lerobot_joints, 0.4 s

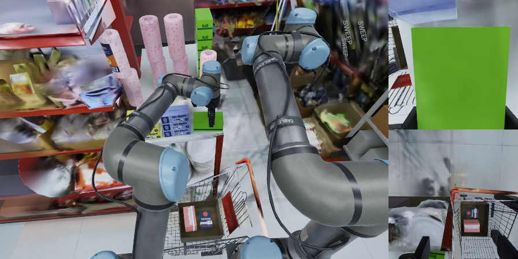R joints -93 -96 -73 -100 92 84, 528 -407 251, 0 1 -100, -100 -4 0, 78. L joints -114 -125 -64 -82 88 -108, 609 -173 41, 0 -1 -100, 99 -10 0, 86. Camera -93 -55 830, 64 -3 -77, -8 -100 -3
{"right_j1.pos": -93.1, "right_j2.pos": -96.3, "right_j3.pos": -72.6, "right_j4.pos": -100.2, "right_j5.pos": 91.7, "right_j6.pos": 84.4, "right_grip.pos": 89, "left_j1.pos": -113.8, "left_j2.pos": -124.9, "left_j3.pos": -64.0, "left_j4.pos": -81.6, "left_j5.pos": 88.2, "left_j6.pos": -108.1, "left_grip.pos": 99}

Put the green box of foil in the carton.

{"right_j1.pos": -93.1, "right_j2.pos": -96.3, "right_j3.pos": -72.6, "right_j4.pos": -100.2, "right_j5.pos": 91.7, "right_j6.pos": 84.4, "right_grip.pos": 90, "left_j1.pos": -113.9, "left_j2.pos": -124.9, "left_j3.pos": -63.9, "left_j4.pos": -81.7, "left_j5.pos": 88.2, "left_j6.pos": -108.2, "left_grip.pos": 41}
